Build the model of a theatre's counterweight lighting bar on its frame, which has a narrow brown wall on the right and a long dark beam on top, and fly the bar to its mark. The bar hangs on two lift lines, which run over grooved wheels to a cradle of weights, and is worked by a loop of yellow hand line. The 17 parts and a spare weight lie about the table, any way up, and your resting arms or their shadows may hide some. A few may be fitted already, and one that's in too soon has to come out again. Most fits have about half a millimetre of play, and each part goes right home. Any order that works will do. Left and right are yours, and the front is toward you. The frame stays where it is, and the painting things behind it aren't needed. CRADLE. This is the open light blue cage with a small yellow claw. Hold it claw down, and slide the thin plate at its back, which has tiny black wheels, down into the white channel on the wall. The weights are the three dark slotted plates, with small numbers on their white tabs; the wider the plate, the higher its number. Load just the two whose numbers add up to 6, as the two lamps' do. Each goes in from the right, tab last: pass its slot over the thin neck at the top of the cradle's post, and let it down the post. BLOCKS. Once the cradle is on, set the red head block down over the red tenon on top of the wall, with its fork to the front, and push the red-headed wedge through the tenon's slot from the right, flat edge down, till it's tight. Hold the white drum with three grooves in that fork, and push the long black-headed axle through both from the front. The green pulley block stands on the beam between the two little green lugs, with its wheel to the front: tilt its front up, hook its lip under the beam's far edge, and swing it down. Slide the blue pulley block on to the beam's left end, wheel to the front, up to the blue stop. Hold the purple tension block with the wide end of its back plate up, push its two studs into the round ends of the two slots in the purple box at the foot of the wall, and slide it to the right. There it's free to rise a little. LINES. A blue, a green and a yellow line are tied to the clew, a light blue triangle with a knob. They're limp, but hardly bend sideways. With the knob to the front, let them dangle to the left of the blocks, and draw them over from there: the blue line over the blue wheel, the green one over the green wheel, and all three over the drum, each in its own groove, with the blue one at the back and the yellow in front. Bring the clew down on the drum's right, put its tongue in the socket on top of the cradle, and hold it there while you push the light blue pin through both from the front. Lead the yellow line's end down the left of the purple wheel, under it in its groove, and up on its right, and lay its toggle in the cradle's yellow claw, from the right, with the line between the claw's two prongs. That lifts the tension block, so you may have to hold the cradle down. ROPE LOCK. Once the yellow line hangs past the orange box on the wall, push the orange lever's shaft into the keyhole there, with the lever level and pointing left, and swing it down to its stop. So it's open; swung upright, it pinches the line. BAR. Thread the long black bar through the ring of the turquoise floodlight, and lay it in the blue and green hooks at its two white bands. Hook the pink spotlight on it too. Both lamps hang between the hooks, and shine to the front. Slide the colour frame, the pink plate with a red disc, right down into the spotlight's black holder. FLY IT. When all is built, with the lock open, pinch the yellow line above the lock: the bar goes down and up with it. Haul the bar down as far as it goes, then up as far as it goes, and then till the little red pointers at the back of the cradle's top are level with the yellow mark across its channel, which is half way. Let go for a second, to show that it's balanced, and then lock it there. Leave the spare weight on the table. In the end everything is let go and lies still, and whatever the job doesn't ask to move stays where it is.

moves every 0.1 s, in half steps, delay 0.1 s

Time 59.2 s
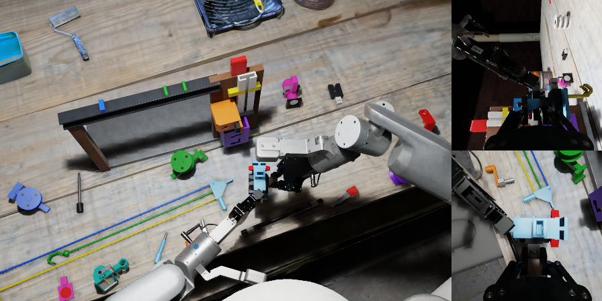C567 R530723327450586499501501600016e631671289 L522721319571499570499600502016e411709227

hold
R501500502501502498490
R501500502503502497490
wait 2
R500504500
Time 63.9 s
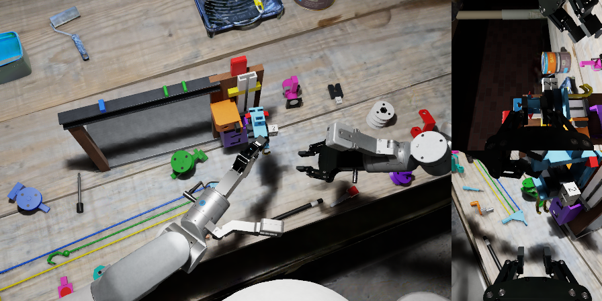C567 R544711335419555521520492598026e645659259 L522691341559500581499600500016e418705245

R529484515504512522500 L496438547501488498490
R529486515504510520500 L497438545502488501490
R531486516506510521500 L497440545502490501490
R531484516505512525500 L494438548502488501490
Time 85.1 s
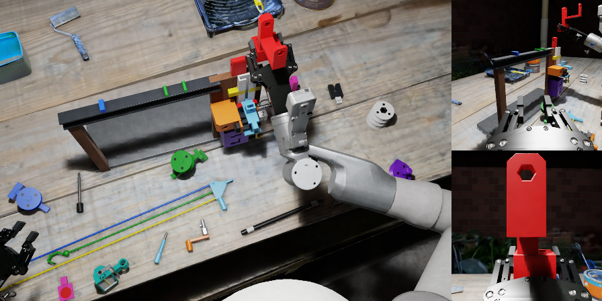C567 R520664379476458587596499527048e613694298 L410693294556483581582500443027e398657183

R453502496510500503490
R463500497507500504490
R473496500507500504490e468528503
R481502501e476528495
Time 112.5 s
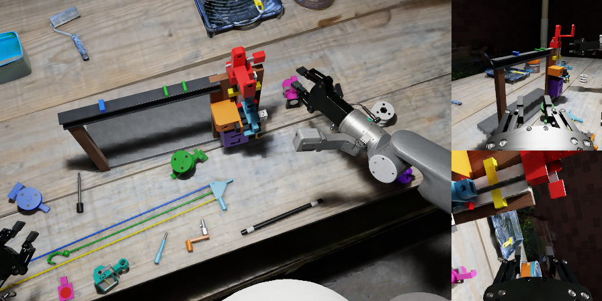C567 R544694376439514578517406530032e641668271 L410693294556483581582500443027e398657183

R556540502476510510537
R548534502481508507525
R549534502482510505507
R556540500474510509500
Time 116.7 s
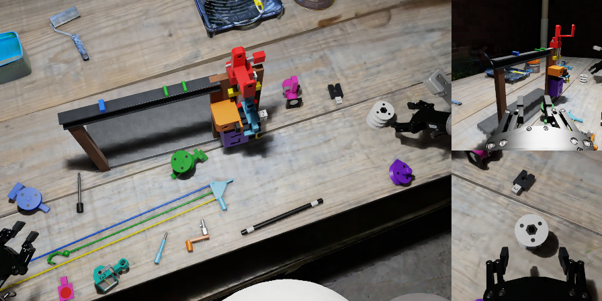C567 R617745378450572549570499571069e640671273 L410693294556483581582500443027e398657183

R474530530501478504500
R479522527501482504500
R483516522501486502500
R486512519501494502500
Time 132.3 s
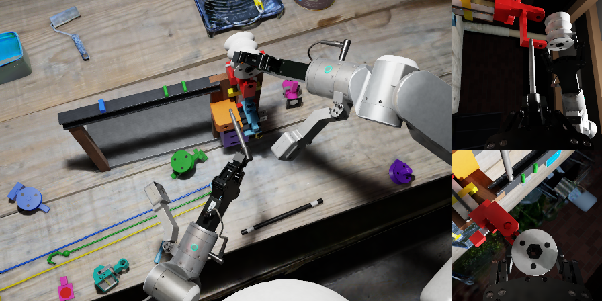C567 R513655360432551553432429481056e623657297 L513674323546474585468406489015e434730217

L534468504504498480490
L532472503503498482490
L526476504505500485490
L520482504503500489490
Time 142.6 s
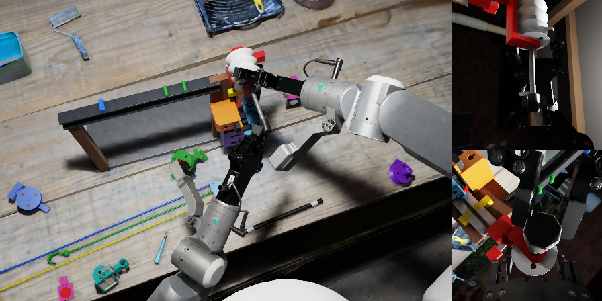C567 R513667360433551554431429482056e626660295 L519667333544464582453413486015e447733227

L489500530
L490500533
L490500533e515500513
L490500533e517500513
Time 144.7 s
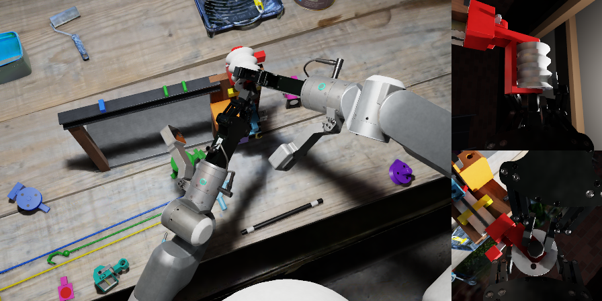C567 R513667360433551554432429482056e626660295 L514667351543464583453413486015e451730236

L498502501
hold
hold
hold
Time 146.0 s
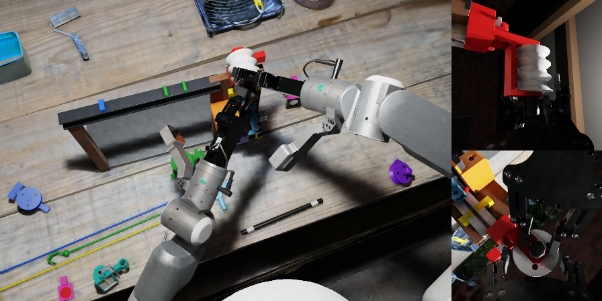C567 R513667360433551554431430482066e626660294 L514667351543463582453413486026e450731235

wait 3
R511492491 L491508483
R522482482 L481518465
R535474473 L473540471504502514500
R543468467 L472552481508508528500
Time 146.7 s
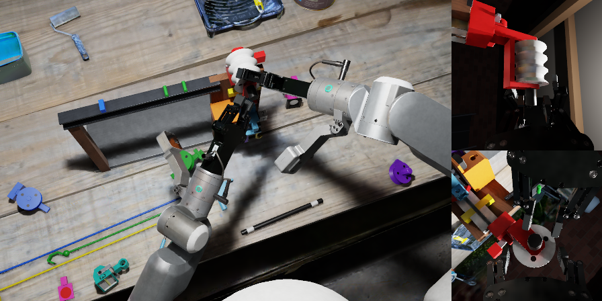C567 R517664357433551553432429481066e628660292 L512670346546463581456412485026e447731231

R529480481 L466558490511508534500e448492470
R509492497 L464556493511508534500e455490476
L466560496509508534500
L466558496511508534500
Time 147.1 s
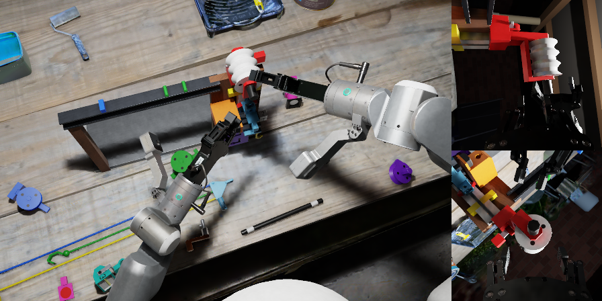C567 R521661355433551554432429481066e631660289 L506681343561470574477405480026e436729227

L466554496512508535500
L465554498512508535500
L465554498511508534500
L468554495511508534500
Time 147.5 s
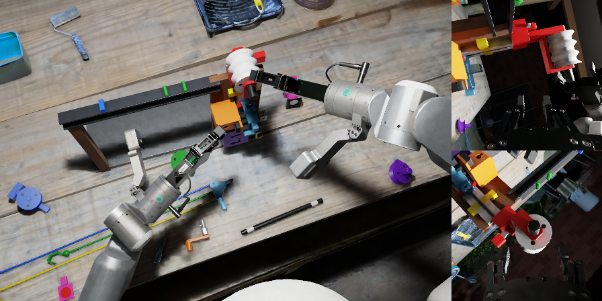C567 R521661355433551554432429481066e631660289 L500692342572480567500404472026e426723226

L470554495512510537500
L470554497510510536500
L467552498511508534500e478480504
L468552497512510535500e480482504
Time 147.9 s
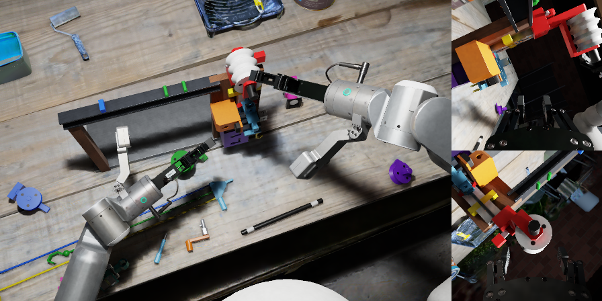C567 R521661355433551554432430482066e631660289 L495703340580495560522410463026e419718226

L465550498511510533500
L465550498511510534500
L468552497511510534500
L467550498511510534500
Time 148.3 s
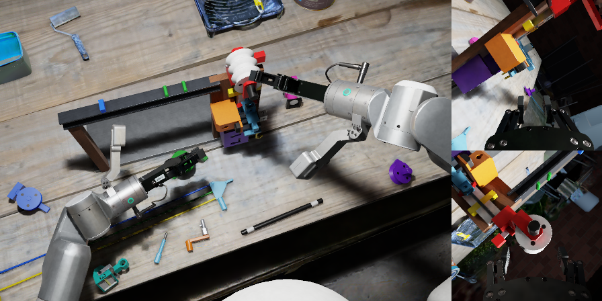C567 R521661355433551554432430481066e631660289 L488713339584511553540421453026e414713228

L467550498511510534500
L467548498512510535500
L467548498512510535500
L468546501511510533500
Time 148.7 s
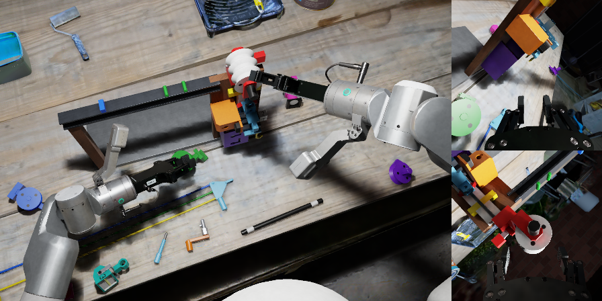C567 R521661355433551554432430481066e631660289 L482724339583528548554438443026e410707230

L466546500511510533500
L466548500512510535500
L466548500512510535500
L468546501511510534500
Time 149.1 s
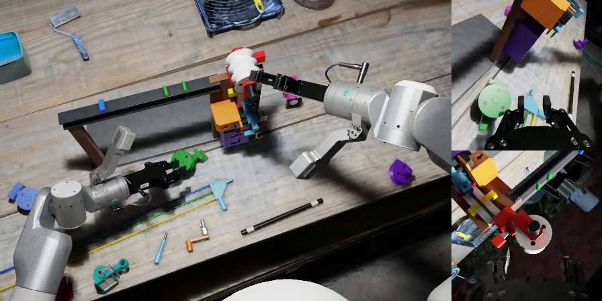C567 R521661355433551554432430481066e631660289 L474736339576546545563461433026e408702231

L466546500511510534500
L466544500511510534500e497492503
L480526498507506519500e500500500
L488522498506506514500
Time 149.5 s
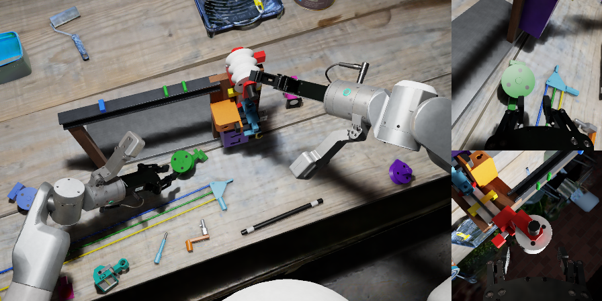C567 R521661355433551554432430481066e631660289 L469742339569557545565477428026e407700232

L482532499506506521500
L480530498506506521500
L487516500505504512500
L492514500503504509500
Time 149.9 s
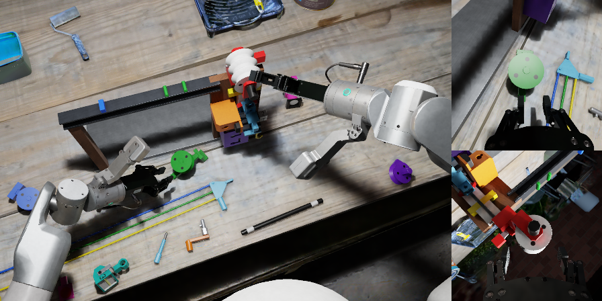C567 R521661355433551554432430481066e631660289 L466747339564563545565488425026e406699233

L490516499503504511500
L490516497503504511500
L490514499503504509500
L490514499503502509500
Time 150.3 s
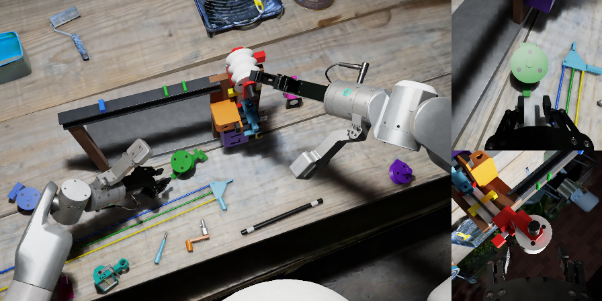C567 R521661355433551554432430481066e631660289 L464750339560566545563495423026e406698233

L490514499502502509500
L492512498502504509500
L494508498503504505500
L498504499
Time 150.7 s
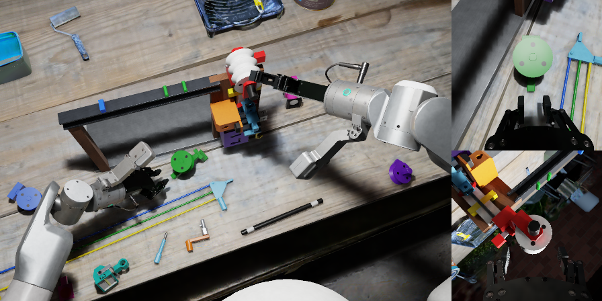C567 R521661355433551554432430481066e631660289 L463751339557569545562500422026e406698233

L499506498
L499504498
L499504498
L499504498
L499504498
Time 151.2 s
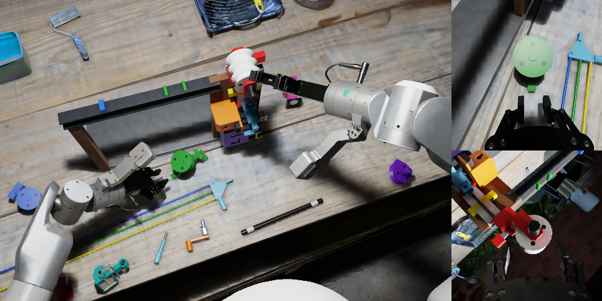C567 R521661355433551554432430481066e631660289 L463752339557569545562500421026e406698234

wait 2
L517516512
L534530527
L545532530502504499500
L538526526
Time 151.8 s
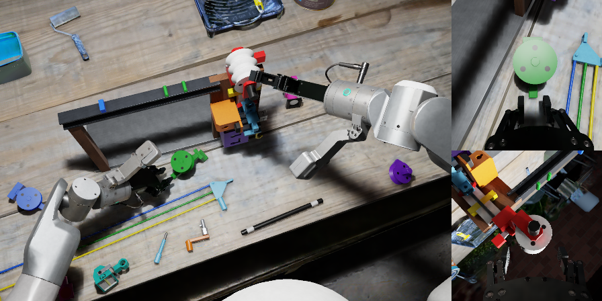C567 R521661355433551554432430481066e631660289 L467756343558568545561500421026e409700237

L529522521
L519512512
L516512509
L514514510
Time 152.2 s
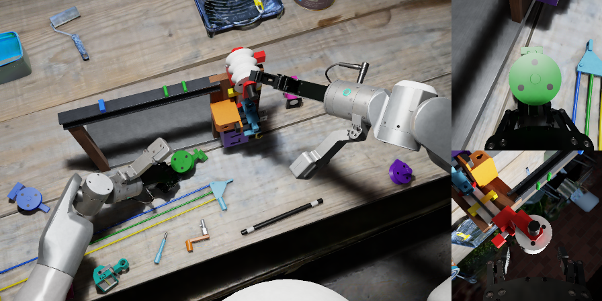C567 R521661355433551554432430481066e631660289 L471760346558568545561501421026e413702241

L516512509
L512510510
L510508507
L508506507
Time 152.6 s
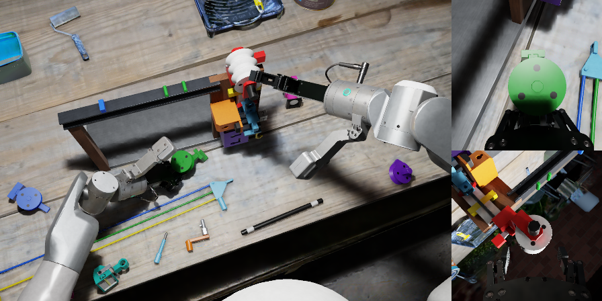C567 R521661355433551554432430481066e631660289 L473762348558568545561500421026e414703243

L510508507
L510508507
L509506505
L506502502500500500475
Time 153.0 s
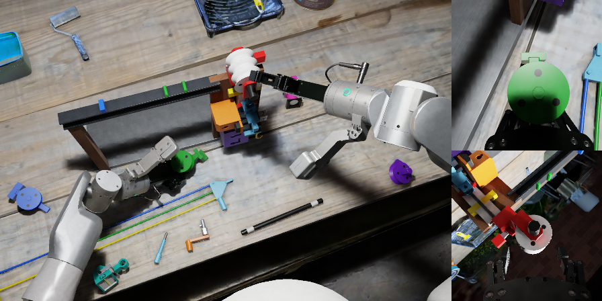C567 R521661355433551554432430481066e631660289 L474763349558568545561500421026e415703244

L504500501500500500475
L504500501500500500486
L504500501500500500488
L502500501500500500488
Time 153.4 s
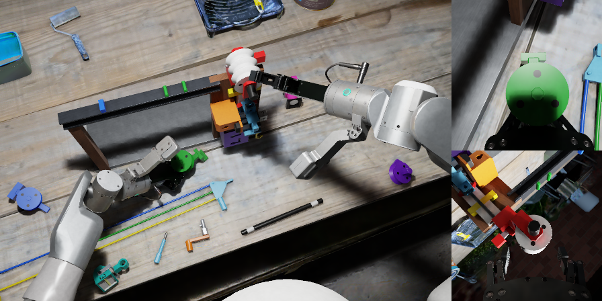C567 R521661355433551554432430481066e631660289 L475764349558568545561500421014e415703244

L500500500500500500488
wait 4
L502472499
L502442499
L502428499507510512490
L504434493511520524490
L508440488510524528490
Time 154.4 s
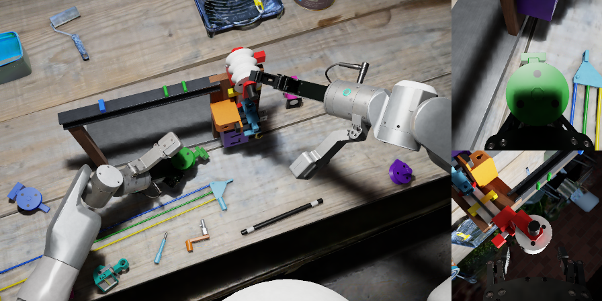C567 R521661355433551554432430481066e631660289 L476753347555572542555508417014e413698245

L508440486510524528490
L508438488512524529490
L508440486512524529490
L508440486512524529490
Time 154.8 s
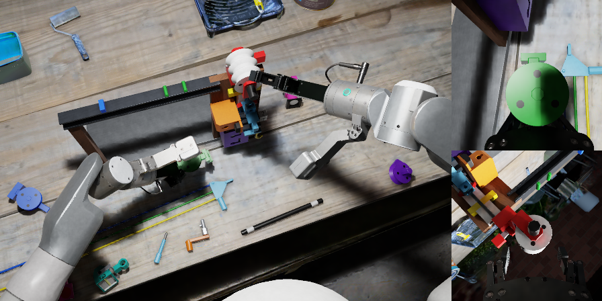C567 R521661355433551554432430481066e631660289 L478743343546580539536523410014e410689248

L508440486512524529490
L508440486510524528490e499456518
L508440486510524530490e502456520
L514440488512524529490
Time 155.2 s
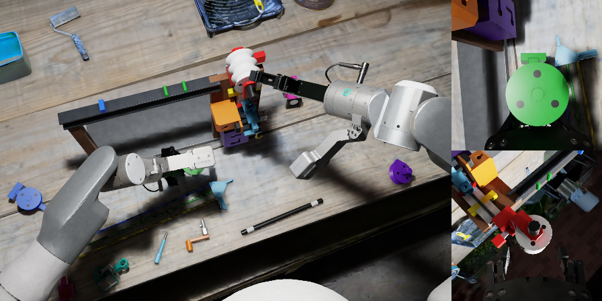C567 R521661355433551554432430481066e631660289 L479732340534586538514535407014e410680252

L514440488512524529490
L510440486510524528490
L510440488512524529490
L511440491512524531490
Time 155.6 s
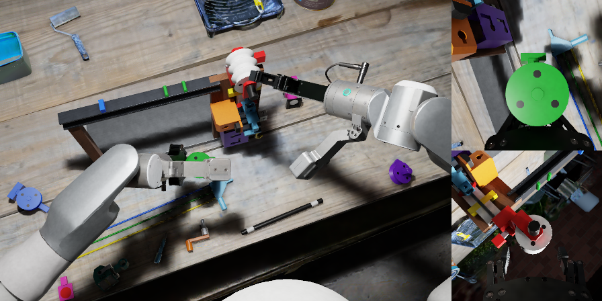C567 R521661355433551554432430481066e631660289 L481721337522589539490542410014e411668255

L511440491512526531490e514414515
L511438493512526529490e516408509
L506438495512524531490
L507440496512524531490
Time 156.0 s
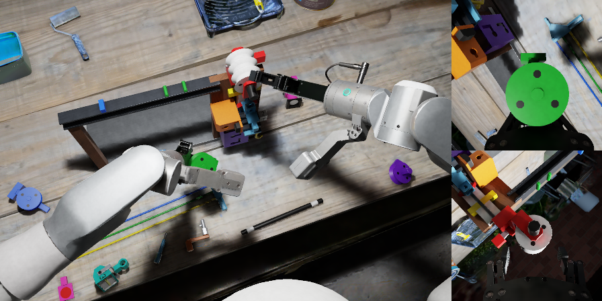C567 R521661355433551554432430481066e631660289 L483710335510590543466543417014e414653257

L507440498512524531490
L506442500512524531490e531414495
L505442504512524531490e533410489
L500436508512524531490
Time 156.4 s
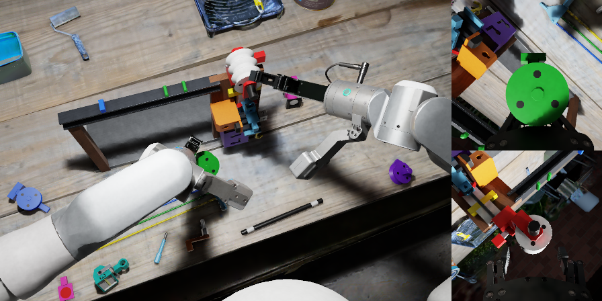C567 R521661355433551554432430481066e631660289 L484700335499588548443539428014e420640258

L501438511512524531490
L499442516512524531490e536434486
L499444518510524530490e539430480
L494438527512522531490
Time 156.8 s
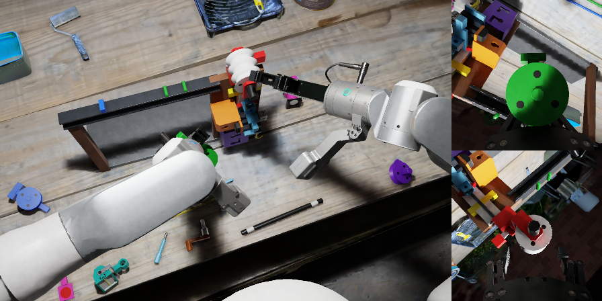C567 R521661355433551554432430481066e631660289 L484689338490583555423529443014e426628256

L495440532512522529490
L492442541510522530490
L488444548510522530490e543450484
L485452556509520526490e544454484
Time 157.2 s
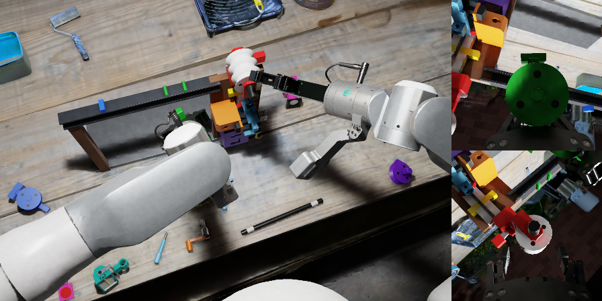C567 R521661355433551554432430481066e631660289 L483678346484576563410515459014e432621254

L478452560510516524490
L480460559509514519490
L483472556505508512490
L484482552502504507490e526498512
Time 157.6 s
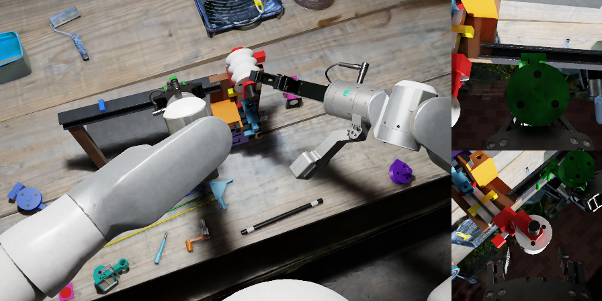C567 R521661355433551554432430481066e631660289 L479670358481570569405504469014e438616254

L487492544503504505490e522500511
L488490534502504507490
L489490528
L489492522
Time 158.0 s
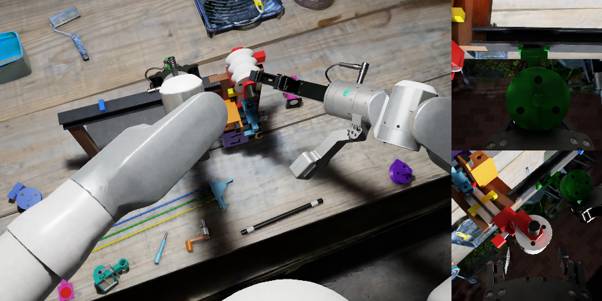C567 R521661355433551554432430481066e631660289 L477668366480568571404501472014e442617256

L495504515499502502490
L497510511
L497514510
L497512510501502502490
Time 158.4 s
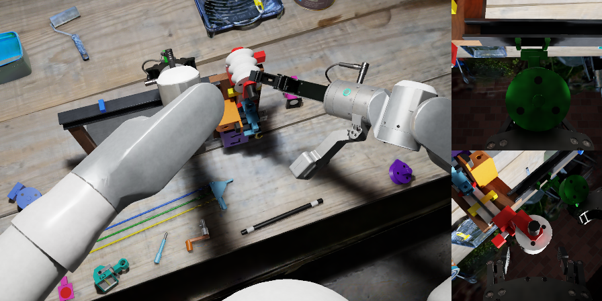C567 R521661355433551554432430481066e631660289 L476669369480568571404501472014e443618258

L498510508
L498510508
L498508506
L499504502
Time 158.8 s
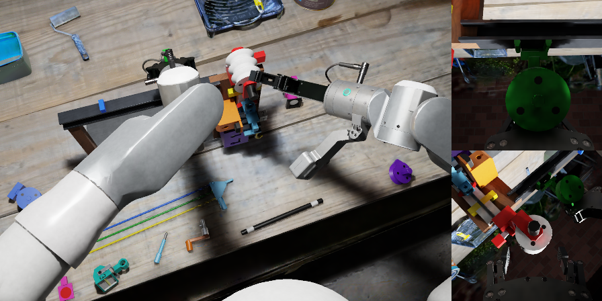C567 R521661355433551554432430481066e631660289 L476671370480567571404500473014e443619259

Le494508505
Le493508504
hold
hold
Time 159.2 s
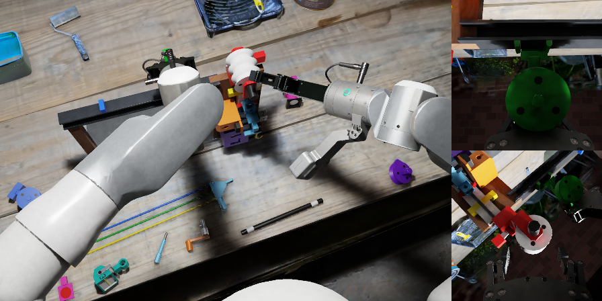C567 R521661355433551554432430481066e631660289 L476671370480567571404500473014e442619259

hold
L500496500508500502490
L500492500515498505490
L500496500519498506490
L500498500519500506490
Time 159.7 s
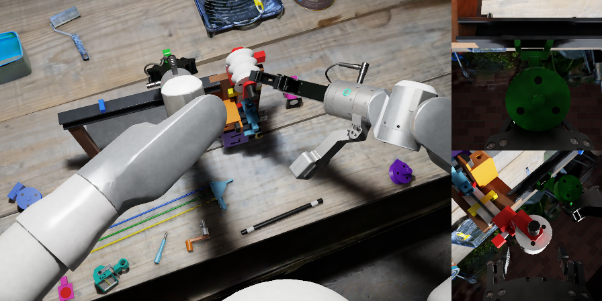C567 R521661355433551554432430481066e631660289 L476670370477560577404500472014e441619259

L498500499511500503490
hold
L498494501
L499494502
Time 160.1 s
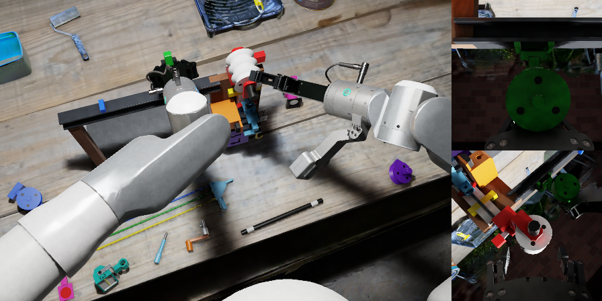C567 R521661355433551554432430481066e631660289 L476671370477556579404500472014e441619258

L499492502
L499494502
hold
hold
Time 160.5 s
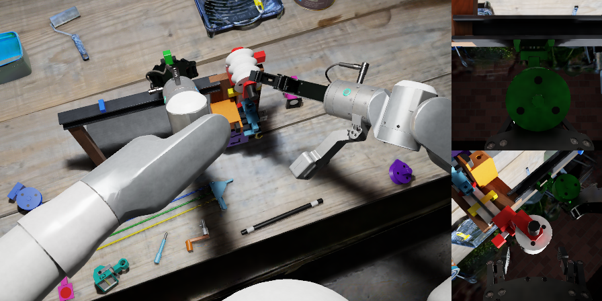C567 R521661355433551554431430481066e631660289 L475670370477556580404500472014e441619258

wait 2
L501504498
L501508496
L502512494
L499514496
